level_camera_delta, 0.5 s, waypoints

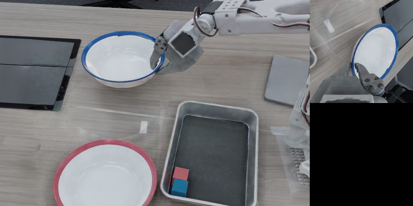R -7 402 497, -51 81 29, -71 -58 40, 3. Camera 490, 0 71 71, 100 0 0

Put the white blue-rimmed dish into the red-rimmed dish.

R490498355499444498497
